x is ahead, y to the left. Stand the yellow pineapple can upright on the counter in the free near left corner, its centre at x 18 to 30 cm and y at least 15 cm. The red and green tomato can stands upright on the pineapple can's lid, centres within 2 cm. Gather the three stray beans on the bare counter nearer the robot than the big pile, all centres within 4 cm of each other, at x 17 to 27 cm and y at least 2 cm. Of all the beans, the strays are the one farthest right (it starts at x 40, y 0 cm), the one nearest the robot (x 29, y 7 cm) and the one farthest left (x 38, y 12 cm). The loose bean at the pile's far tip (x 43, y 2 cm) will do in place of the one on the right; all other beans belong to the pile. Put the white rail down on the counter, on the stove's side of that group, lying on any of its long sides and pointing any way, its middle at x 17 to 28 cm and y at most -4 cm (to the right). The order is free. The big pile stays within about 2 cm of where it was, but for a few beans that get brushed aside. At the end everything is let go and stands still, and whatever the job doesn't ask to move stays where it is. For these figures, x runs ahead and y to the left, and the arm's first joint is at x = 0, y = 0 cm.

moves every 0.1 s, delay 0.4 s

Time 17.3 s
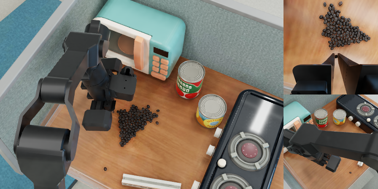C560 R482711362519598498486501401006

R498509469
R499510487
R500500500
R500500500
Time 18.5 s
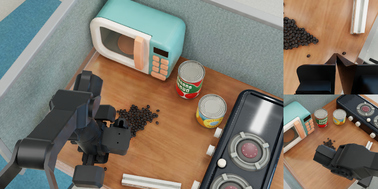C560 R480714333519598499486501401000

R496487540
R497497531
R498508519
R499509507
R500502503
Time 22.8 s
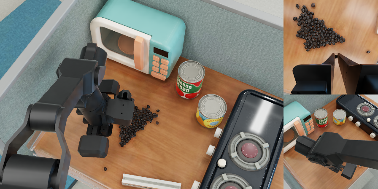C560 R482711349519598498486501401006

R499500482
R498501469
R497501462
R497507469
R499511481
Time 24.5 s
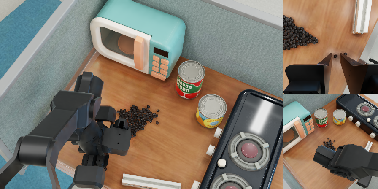C560 R480715333519598498487501401017

R531490528
R543495539
R547496543501500499500
R546497541
R542497538
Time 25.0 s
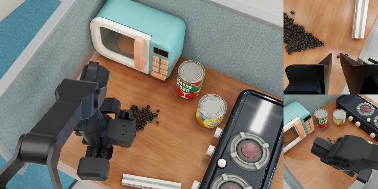C560 R485710337518598498486500401017

R528505525
R516513515
R505511506
R502503502
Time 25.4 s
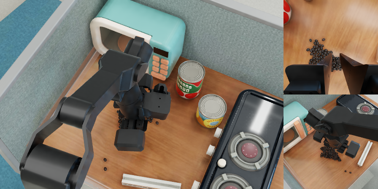C560 R503709353519598499486501401017

hold
hold
R501500500
R502502500
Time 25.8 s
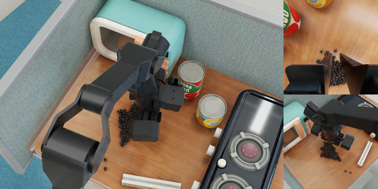C560 R509713359518598498486501401017

R503503499
R503503499
R503504499
R502503500
R502504500
R502504499
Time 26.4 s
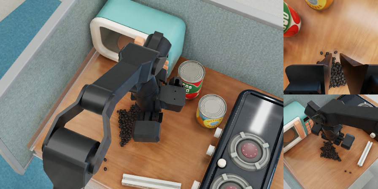C560 R510713358518598498486501401017

R503504499
R502503500
R500503500
R500503500
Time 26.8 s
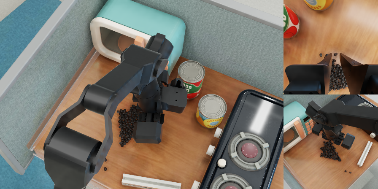C560 R511714358518598498486501401017

R500504500
R500504500
R500504500
R500503500
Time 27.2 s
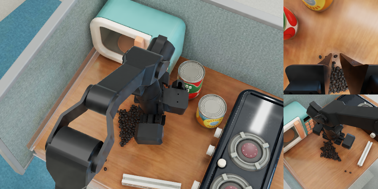C560 R512715358518598498486501401017

R500500500
R500500500
hold
hold
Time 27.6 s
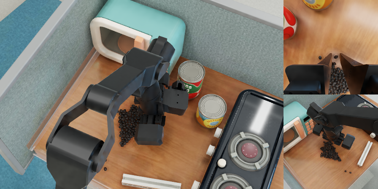C560 R512716358518598499486501401017

hold
hold
R500500500500500500484
R500500500500500500484
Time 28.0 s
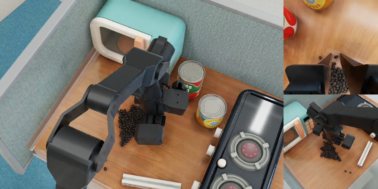C560 R512716358518598498486501401017

R500500500500500500495
R500500500500500500495
R500500500500500500495
R500496500
R500492500
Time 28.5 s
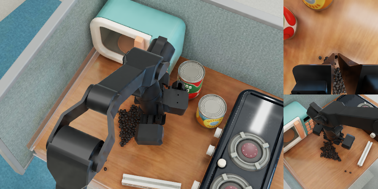C560 R512716358518598498486501401006

R500488500
R500485500
R500490500
R500496500
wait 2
R493500493
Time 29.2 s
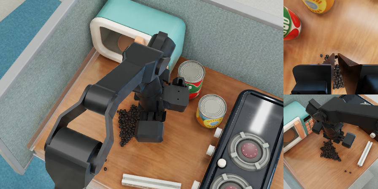C560 R512712358518598498486501401006

R486501485
R476501473
R468501466
R463501460
R462501459
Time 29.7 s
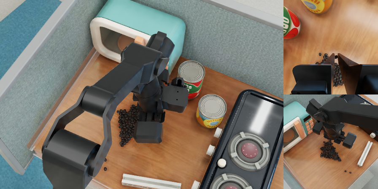C560 R510711356518598498487501401006

R465501461
R468501465
R479506478
R489510487
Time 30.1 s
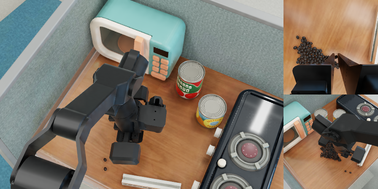C560 R497711343518598498487501401006

R496511495
R499510499
R500505500500500501514
R500502500500500501511
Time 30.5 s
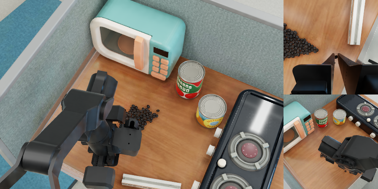C560 R486713332519598498487501401006

R500501500500500500510
R500500500500500500495
hold
hold
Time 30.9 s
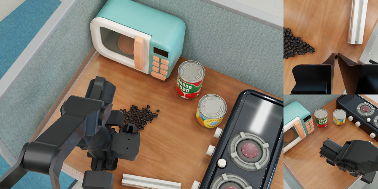C560 R485715331519598499486501401014

hold
hold
R502490501
R503480501
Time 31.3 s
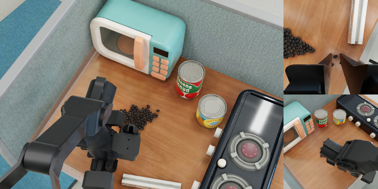C560 R485716331518598499486501401017

R518477510501493494510
R533479517503486489510
R547481526504481485519
R552482528504480484512
R554482530503480484519
R554481530503480484510
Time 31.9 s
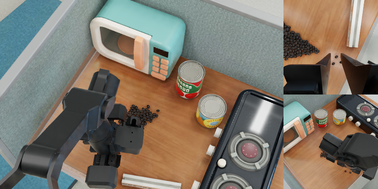C560 R489709333522598500492502400025

R554481530504479484520
R554481530504479483511
R549485528503480484517
R545489526503482486508
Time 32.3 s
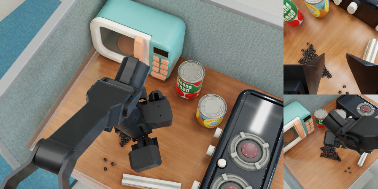C560 R509702344539591514522506403051

R531499519502490492506
R520507512501497497500
R508507506
R502502502
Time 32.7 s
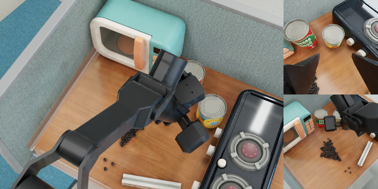C560 R530696355551580531550502413075

hold
hold
hold
hold
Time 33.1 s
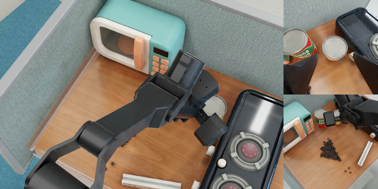C560 R537698359552578535554501416076

R507509505
R514518510
R516518511
R513515509
R507508505500500500474
R502503501500500500474
R500499500500499500485
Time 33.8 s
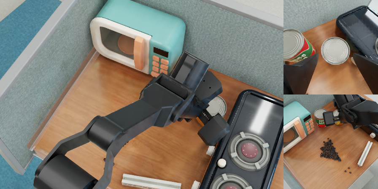C560 R540703362552578535554501416076

R500500500499500500488
R500500500500500500488
R500500500500500500488
R498493497
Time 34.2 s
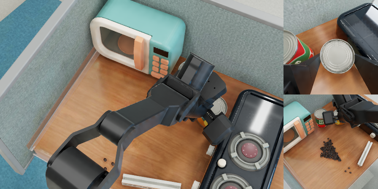C560 R542705363552578535555502416063

R495484496
R494480495
R494480495
R497488497
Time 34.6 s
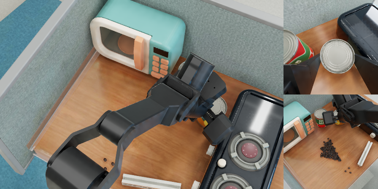C560 R542705363551578535555501417063

R499496499
hold
hold
R488501498500495500490
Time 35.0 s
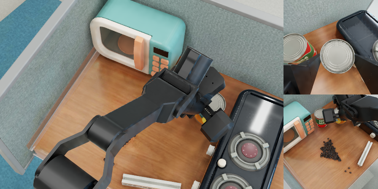C560 R540698362551578535555501417063

R476501496500491500490
R457502493500484500490
R445501491500478499490
R436502490499475499490
R434502490499474499490
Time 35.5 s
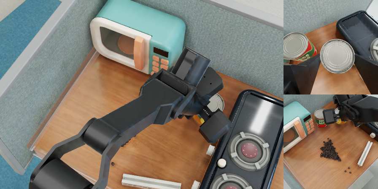C560 R537698361550578537558501418063

R433502489500474499490
R433502488500474500490
R432500488500474500490
R432501488500474500490
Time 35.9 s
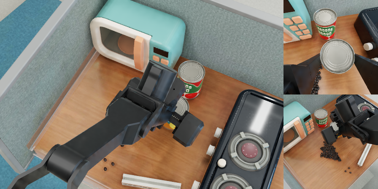C560 R514698358537578550580501440063

R432501488500474499490
R432501488500474499490
R440501489500476500490
R448502490499479500490
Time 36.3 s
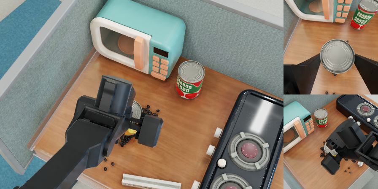C560 R487698354516578561596502472063

R469513494500488500490
R485522498500495500490
R497520499
R499512500
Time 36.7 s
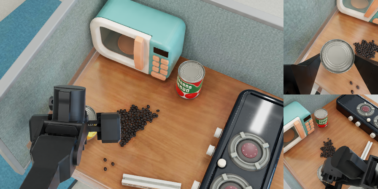C560 R461698350495578563600501506063

R500505500500500500524
R500503500500500500524
R500501500500500500518
hold
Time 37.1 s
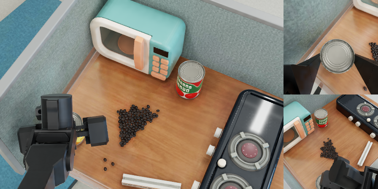C560 R455704349490578562599501515063

hold
hold
R501491495
R502481491
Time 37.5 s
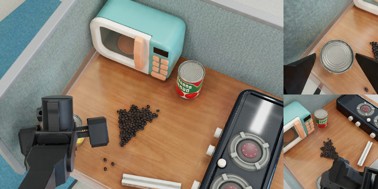C560 R455705349490578562599501515087

R513472492
R524468496499500499500
R541477508498501499500
R552487519497501498500
R558492524497501498500
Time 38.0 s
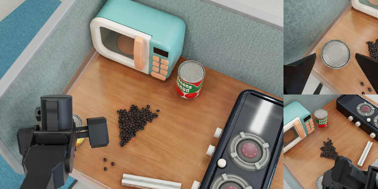C560 R456701347490578562599502514086

R557493525497500499500
R558493525497500499500
R559493525497501499500
R558492525497501499500
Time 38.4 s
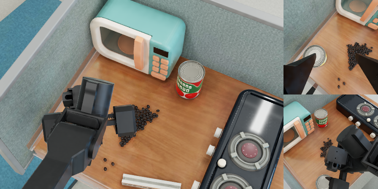C560 R473693351492580559599501512086

R558493525497501499500
R558493524497501499500
R558493524497500499500
R551495523497500499500
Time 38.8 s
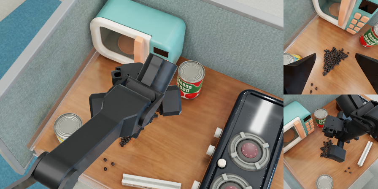C560 R497690360492583556599501512086

R545498522
R526505518
R511511515
R502509508
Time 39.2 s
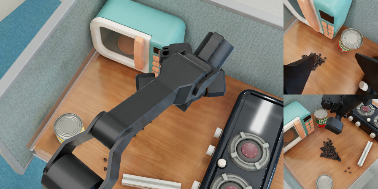C560 R520688369493585552599501511086

R501503503
hold
hold
hold
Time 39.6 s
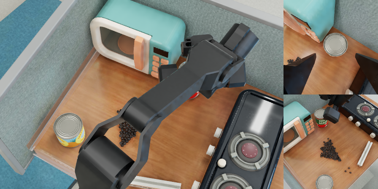C560 R529691376493586551599501511086

hold
R500509506
R500518513500501500500
R498523517
R497525518
R498519514
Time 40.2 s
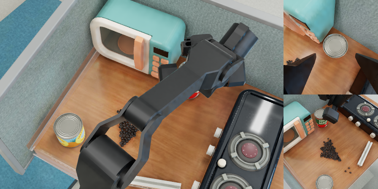C560 R530692376493586551599501511086

R499514510
R500505505500500500464
R500501502500500500464
R500500501500500500480
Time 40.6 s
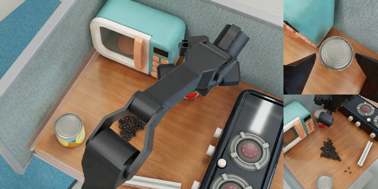C560 R529701382494586551599501510086

R499501500500500500490
R499500500500500500490
R500500500500500500490
R500491498
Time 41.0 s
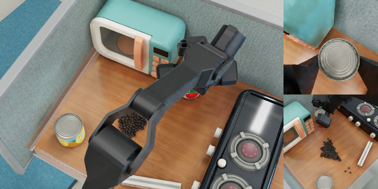C560 R529703384494586551599501510061

R500484496
R500480495
R500480494
R500488497
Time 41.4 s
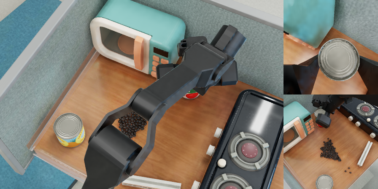C560 R529703384494586551600501510061

R500495499
hold
hold
hold
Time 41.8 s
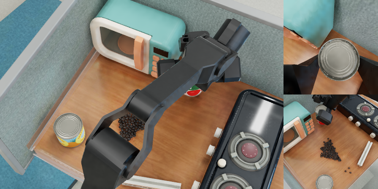C560 R529696382494586551600501509061

R489499495500499500490
R480497489500498500490
R462494480500496500490
R452491473500495500490
R445490470500494500490
R443490469500494500490
